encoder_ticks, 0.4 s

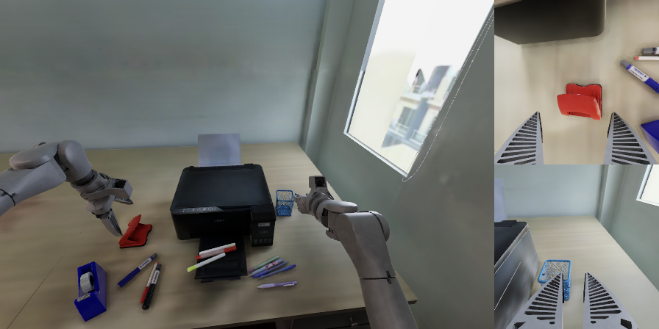R joints -47 -1 -4 -119 6 -62 -8, 677 -199 152, 86 0 -51, 0 -100 0, 38. L joints 16 66 30 -82 18 10 -76, 588 481 121, 29 -3 -96, -95 -10 -29, 119. Base. Camera 46 28 675, 86 -1 -51, -1 -100 0
1510,2038,2001,690,2121,1340,1952,38,2227,2794,2393,1118,2252,2159,1184,119,0,0,2048

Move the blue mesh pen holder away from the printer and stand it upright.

1525,2069,1983,725,2106,1363,1920,38,2121,2787,2516,1149,2243,2174,1174,119,0,0,2048
